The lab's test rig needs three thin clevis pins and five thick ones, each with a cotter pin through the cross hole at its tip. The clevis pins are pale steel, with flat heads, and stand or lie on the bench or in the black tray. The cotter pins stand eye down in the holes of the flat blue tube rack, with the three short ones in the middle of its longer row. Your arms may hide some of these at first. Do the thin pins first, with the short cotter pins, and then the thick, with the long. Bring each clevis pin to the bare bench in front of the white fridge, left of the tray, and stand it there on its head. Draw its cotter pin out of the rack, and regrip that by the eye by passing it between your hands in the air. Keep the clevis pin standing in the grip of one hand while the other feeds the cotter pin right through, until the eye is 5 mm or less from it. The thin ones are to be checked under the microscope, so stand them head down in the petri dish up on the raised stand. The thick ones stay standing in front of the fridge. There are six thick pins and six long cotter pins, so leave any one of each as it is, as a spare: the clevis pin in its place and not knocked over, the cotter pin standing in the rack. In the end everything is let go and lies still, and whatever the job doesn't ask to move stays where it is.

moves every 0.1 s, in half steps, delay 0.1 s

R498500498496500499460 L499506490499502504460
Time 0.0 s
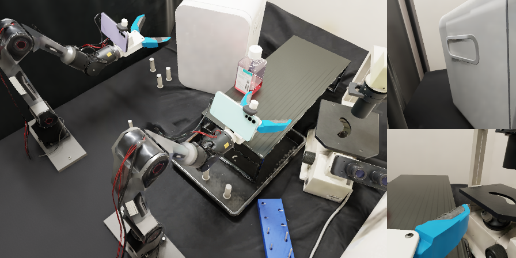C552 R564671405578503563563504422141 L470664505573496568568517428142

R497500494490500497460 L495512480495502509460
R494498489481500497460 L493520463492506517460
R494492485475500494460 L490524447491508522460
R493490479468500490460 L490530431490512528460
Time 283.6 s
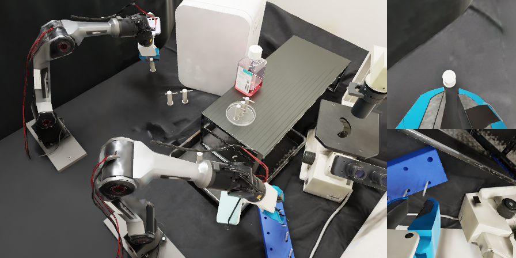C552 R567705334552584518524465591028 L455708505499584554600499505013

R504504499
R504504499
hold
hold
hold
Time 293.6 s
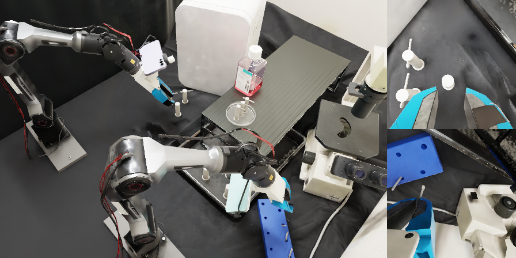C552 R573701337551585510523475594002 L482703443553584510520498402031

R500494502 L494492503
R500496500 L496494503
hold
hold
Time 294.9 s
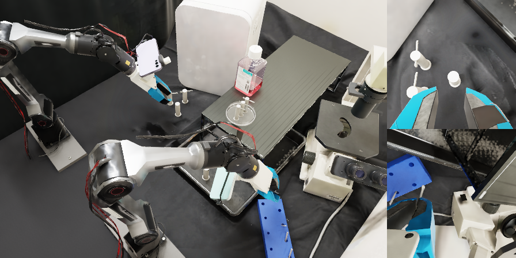C552 R561697346554583516533462586002 L479701444556581516514509401031

R439498553524512499498 L505498491523522491500
R437498554524510497498 L505496489523522491500
R435496556524508497498 L505496489523524491500
R455500539518506497498 L506496489517518493500
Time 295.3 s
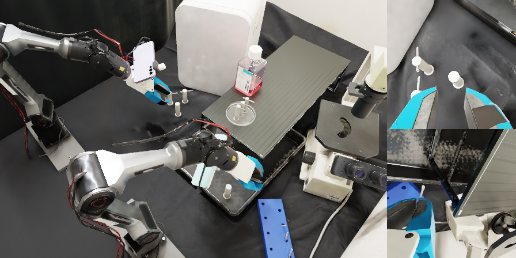C552 R550696355556579524538450578002 L479701444561577519505520402031

R455500539518504499498 L506496489519518493500
R450500544520502499498 L505496489521520491500
R437500554522502499498 L504496487521522491500
R455502539516500500498 L504498487515518492500
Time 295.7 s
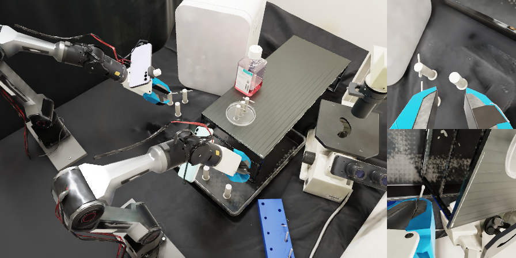C552 R541695362557576532539442571002 L479700443565573521497530405031

R455502541518498499498 L506496485515518492500
R450500546520496499498 L504496485519522491500
R438502558524494501498 L504496483521524491500
R453502541518496499498 L504496485515520492500
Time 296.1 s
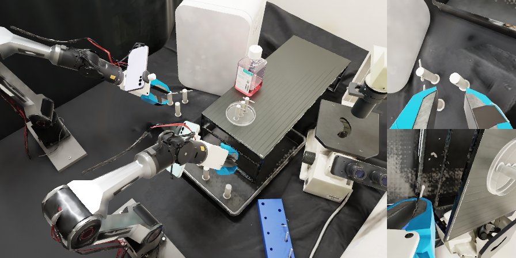C552 R533695370556572541538434565002 L479700443570568521491538408031

R453502541516494502498 L504496485517520491500
R448502548518490501498 L504494485519522491500
R438504558521488503498 L502494486519524489500
R454504543517490504498 L502496488515518492500
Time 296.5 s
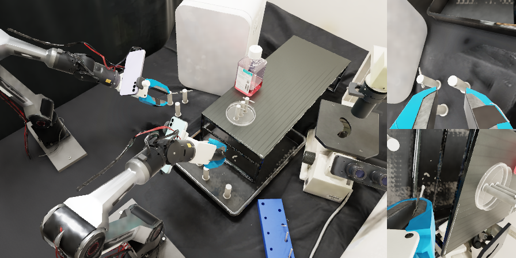C552 R524695377554568550536428559002 L479699441574564520483547413031

R452504543517490504498 L502496488515518492500
R446504548517488506498 L500494488517520491500
R432506558519486507498 L500494488521524489500
R451504541515488506498 L500496488515520492500
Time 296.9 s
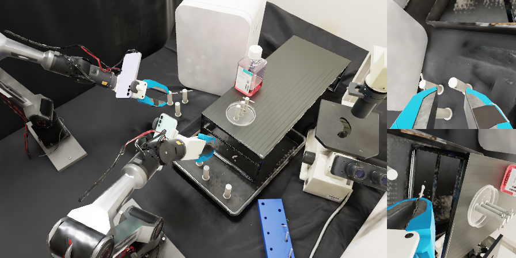C552 R516695385549564560536423553002 L478698441579559518478554419031

R452504543515488508498 L502494486515520492500
R444504548517486508498 L500492484517522489500
R432506558522482511498 L497492482516526488500
R450508544516486510498 L499496482513520492500
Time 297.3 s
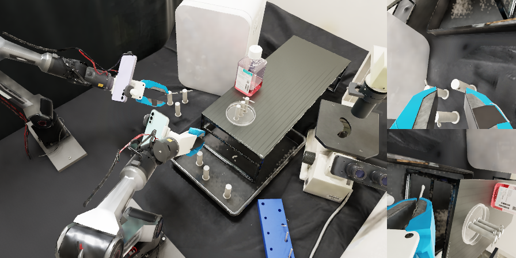C552 R508694393542558570536419546002 L478697440583554515473563427031

R448508544514486512498 L499494478513522492500
R440510549514482516498 L497492478515526490500
R438512549515482518498 L495492479515526490500
R435510554519478521498 L494492473516534488500
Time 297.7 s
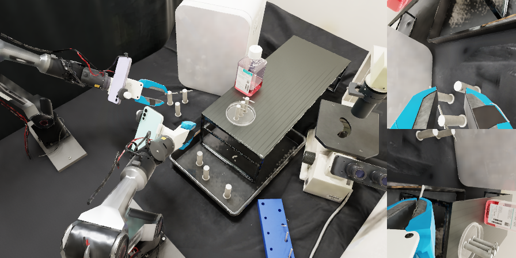C552 R500693401532553579539417540002 L477696440586549510468570436031

R436506558520476527498 L492492471516538488500
R443504553519474532498 L491490465514546488500
R448502546517470534498 L488496457512550488500
R449508536510466539498 L488496457507550491500
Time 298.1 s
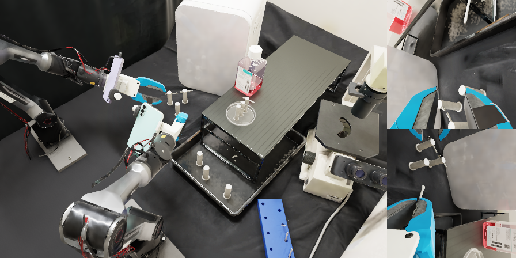C552 R493692411516545588547418534002 L476694438590543497461577449031

R453506535508464539498 L492490461503548490500
R458502534506466540498 L495488466499542492500
R460504534503468538498 L494490471497536492500
R464510531503472532498 L494492475497528494500
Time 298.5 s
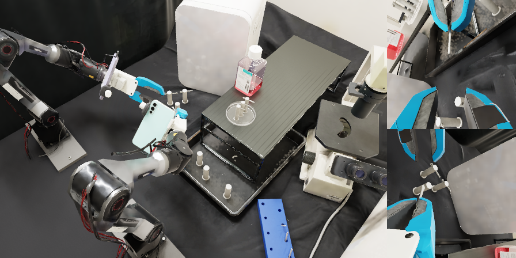C552 R488693417491542590556427539002 L475692434589540477454579459031

R470512527502478526498 L497494478497522494500
R477514520501484520498 L499494482497516496500
R482514517500488512498 L500494486497512496500
R484514514499492508498 L500494488497508496500
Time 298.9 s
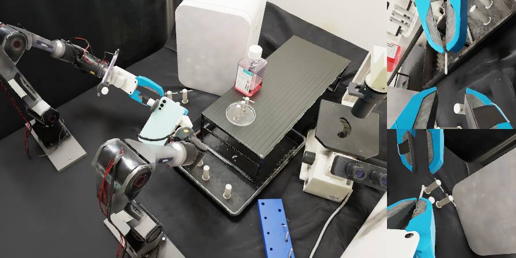C552 R485694421478539589560433544002 L474692433587539470451579463031

R486514512499494506498 L500496488497506496500
R484514512499494506498 L500496488
R484512514501494506498 L501496490
R487508510501496506498 L501496492
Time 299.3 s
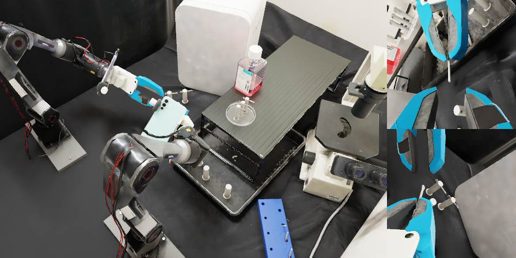C552 R485696423476540589560435546002 L474692432587538468451579463031

R489504506 L501498494
R488502504
R488502504
R488502504
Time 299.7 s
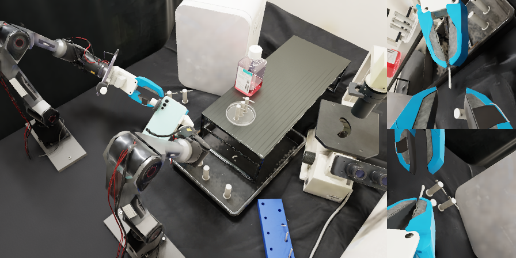C552 R485697423476539589561435545002 L474692431587538467451579463031

R490502503
R492502501
R494500501
hold
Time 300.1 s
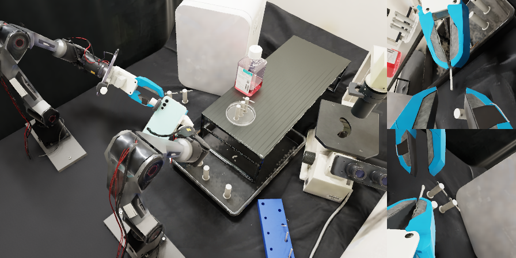C552 R484697424475539589561436546002 L474691431587538467452579463031

hold
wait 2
L508504497
L514508496
L518510495
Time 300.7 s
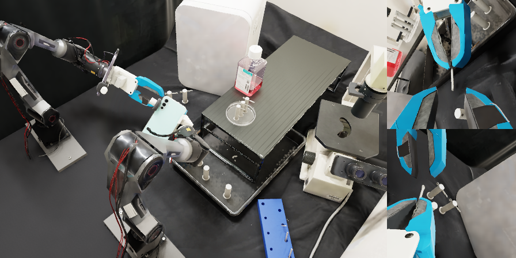C552 R483697424474539589561436546002 L475691431587537467452579462031

L512510500
L512512502
L515514504
L517516504
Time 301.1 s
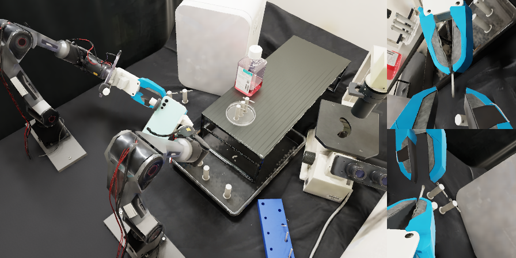C552 R483697424474539589561436546002 L477692430587536466452579462031

L515516504
L511512506
L507508507
L503506508
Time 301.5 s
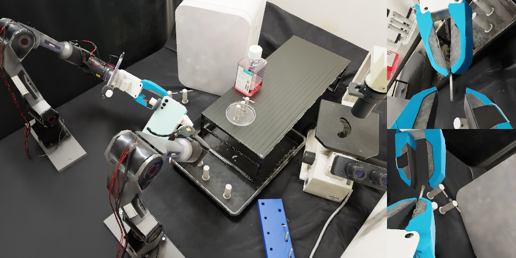C552 R483697424474539589561436546002 L479693429587536466452579462031

L503506508
L503506508
L503506508
L503504506
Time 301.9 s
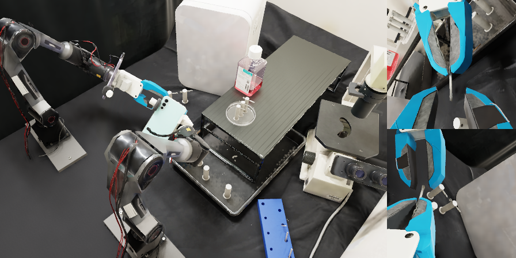C552 R483697424474539589561436546002 L479694430587537467452579462031

L503500506
L501498504
L500498502
hold
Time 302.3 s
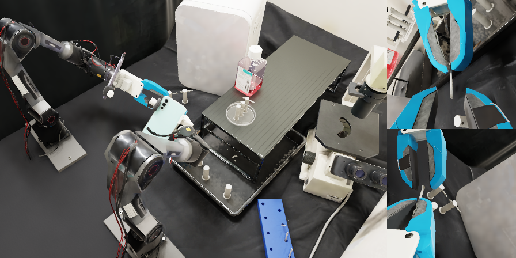C552 R483697424474539589561436546002 L479694430587538467452579463031

hold
L500500498500500500469
L500500498500500500469
L500500498500500500484
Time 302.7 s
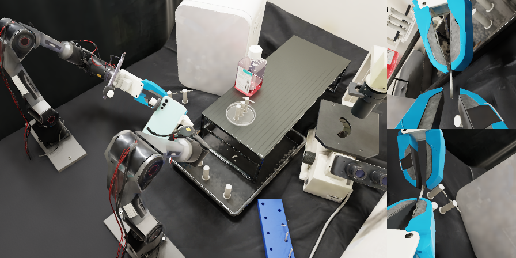C552 R483697424474539589561436546002 L479694430587538467452579463010

hold
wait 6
R500500500500500500532
R500500500500500500532
R500500500500500500522
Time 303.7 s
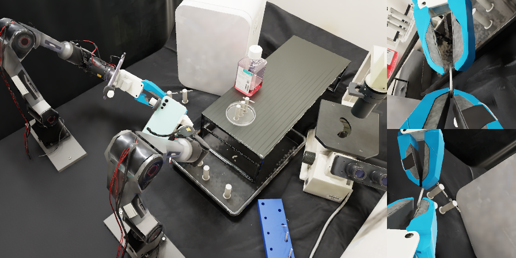C552 R483697424474539589561436546029 L479694430587538467452579463003

R500500500500500500505
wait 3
R503498492500502502500
R505496481499504506500
R507498481498508514500 L498502502496496503498
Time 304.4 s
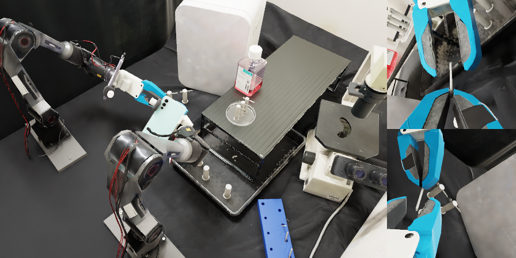C552 R483697423474539589562437546033 L479694430587538467452579463003

R508500483499512518500 L497502505492494503498
R507506491498514525500 L493506507485488506498
R508508497498518531500 L491510509479484507498
R509512507499524535500 L490514514473478510498
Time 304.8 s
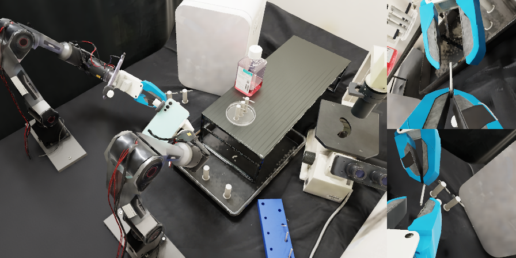C552 R484698421476537590572445542033 L479695430587538469452576457003

R510518511498526539500 L488516518467474511498
R511524517496528539500 L485516522464470513498
R507526521496528539500 L483518525462468514498
R506530525496528539500 L483518525461468512498
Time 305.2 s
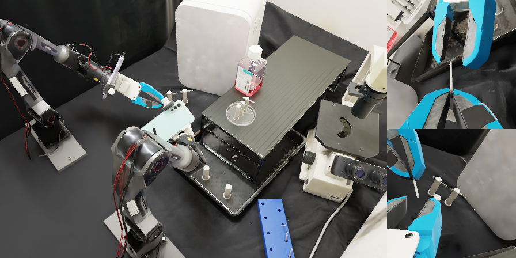C552 R485701424483534592588463530033 L476698432589538475455563437003

R508534527494530539500 L483520525459468512498
R509538531493530537500 L485520524459468510498
R509540533493532537500 L485520524459468510498
R509544535493530533500 L485520524459468510498
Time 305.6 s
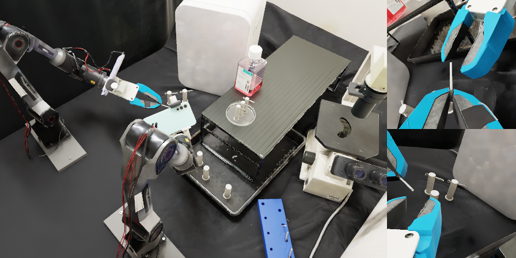C552 R485707429491535593597483516033 L473701435590539482464545418003

R509546535492530529500 L485522524459468510498
R507546535494526525500 L485524522459468508498
R509540535497522519500 L485524522461468508498
R510524529500516512500 L490518518473476506498
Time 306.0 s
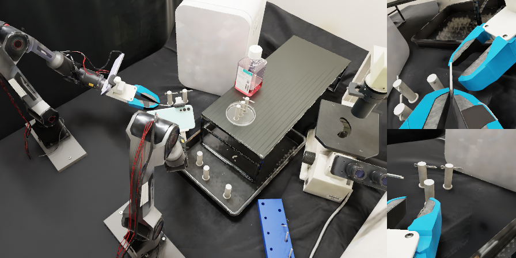C552 R485717433499540592600498502033 L471705438591540489477525406003

R508514527503510506500 L490520518473478506498
R504510526505506503500 L492520517474480504498
R503506522 L494516513476482503498
R502498516 L495520509478484503498
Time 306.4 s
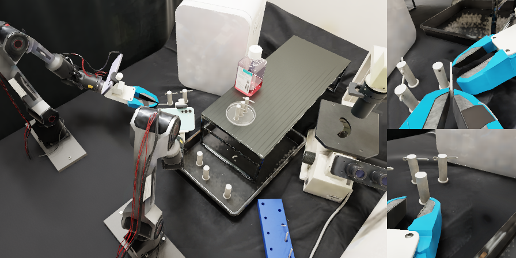C552 R485721436503540592600502496033 L469707441591541494488513402003

R502492512 L497522508478486503498
R499490510 L497524508480488505498
R499490508 L501522504484490504498
R499490508 L502522502488492502498
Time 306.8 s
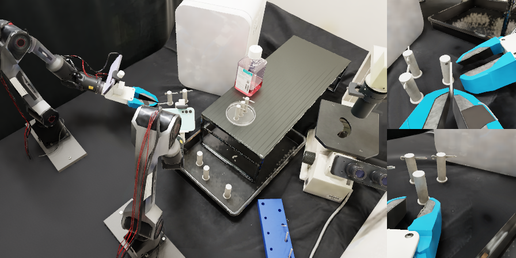C552 R486721437503540592600502496033 L469710443591542498495505400003

R499490508 L504526501488494502498
R499492506 L504520499492496501498
R499494504 L505508495
L505500491
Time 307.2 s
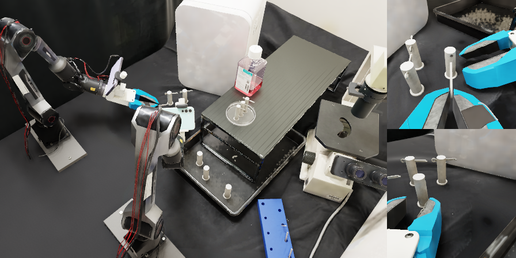C552 R486720438503539592600501496033 L469713444590544500499501400002

L503500492
L503500492
L503498492
L503498492
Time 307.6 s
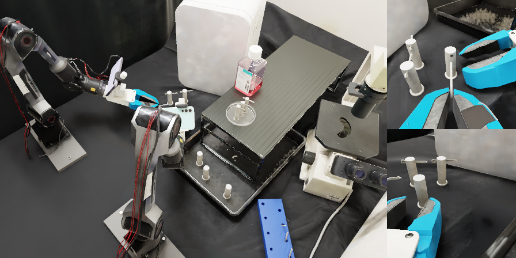C552 R485720438503538592600501496033 L469713444590543500499501400002

L503498493
L501500494
hold
hold
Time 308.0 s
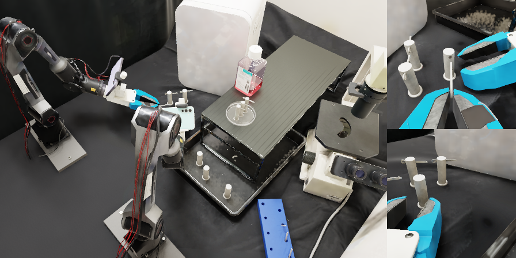C552 R485720438503538592600501496033 L469713444590543499499500400002

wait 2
R501504508
R500506516
R499510522
R501516522
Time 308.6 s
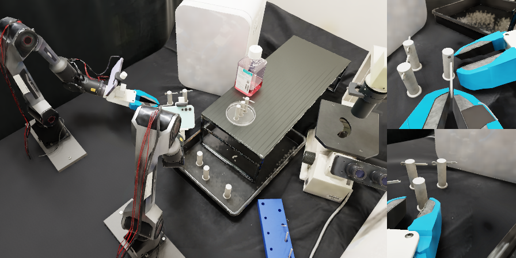C552 R485720440502537593600501497033 L469713443590543499499500400002

R503518518
R502518514
R502518512
R502518514
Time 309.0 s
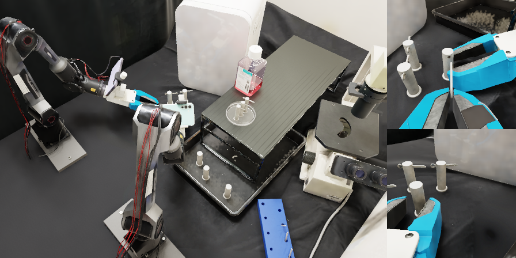C552 R485721444502537593600501497033 L469713443590543499499500400002

R502518514
R503516508
R502514502
R502512498
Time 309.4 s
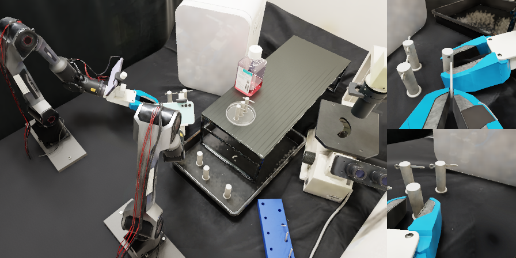C552 R485722446502537593600501497033 L469713443590543499499500400002

R502510498
R502510498
R503510495
R502508498
R502506498
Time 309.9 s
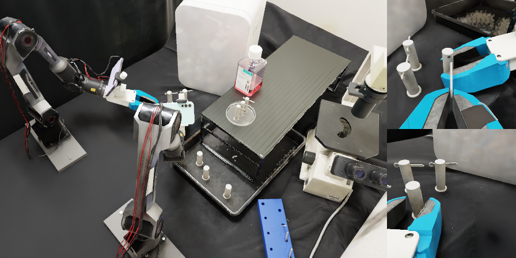C552 R485723445503538592600501497033 L469713443590543499499500400002

hold
hold
hold
hold
R500500500498500500466 L504502499
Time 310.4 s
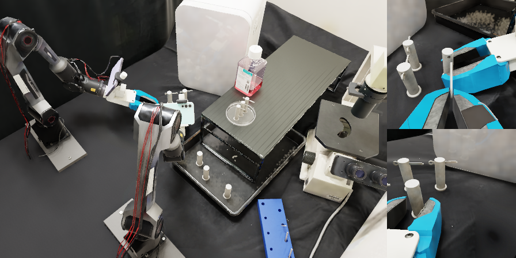C552 R485723445503538592600501497033 L469713443590543499499500400002

R500500500500500500466 L508502499
R500498500500500500481 L510504501
R500498500500500500481 L513502506
R500500500500500500481 L514500510
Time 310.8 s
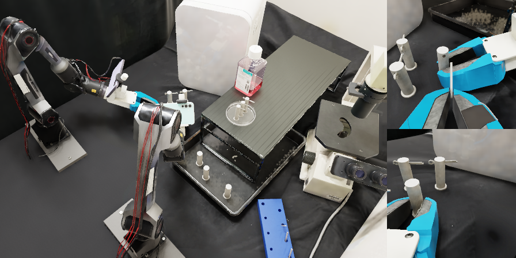C552 R485723445503539592600501497020 L470715441590543497497498400002

L516496514
L514494516
L513492518
L511494517
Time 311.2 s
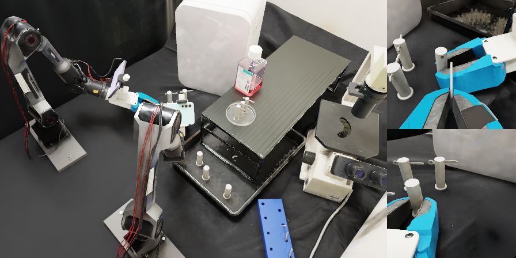C552 R485723445503539592600501497020 L472715441590543497497498400002

L507496517
L504498516
L505498518
L505496518
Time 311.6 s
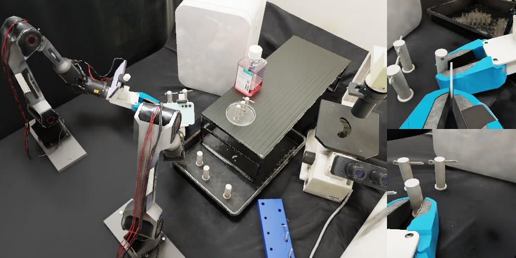C552 R485723445503539592600501497020 L472714441590543497497498400002

L504498514
L501500510
L499502506
hold
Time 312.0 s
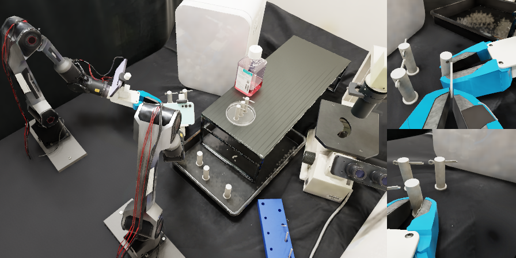C552 R485723445503539592600501497020 L473714443590543498498500400002

hold
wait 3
L502498502
L505498505
L507498505
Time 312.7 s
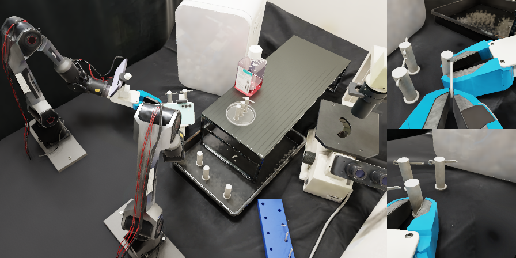C552 R485723445503539592600501497020 L473714444590543499498500400002

L507500503
L506502499
L503504495
L504504497
